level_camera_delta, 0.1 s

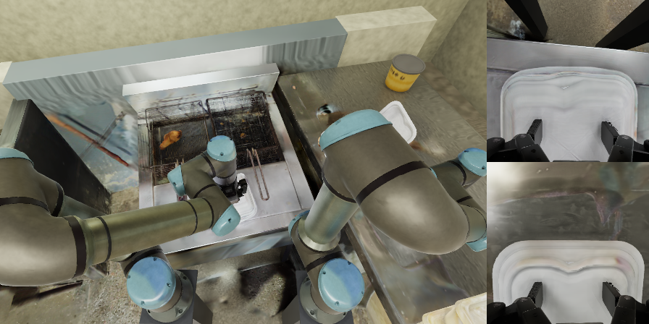R 586 901 405, -1 100 0, -26 0 97, 69. L -68 898 452, -1 100 0, -96 -1 -29, 68. Camera 982, -1 82 57, 100 1 0

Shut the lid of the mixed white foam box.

L500502500500500500501
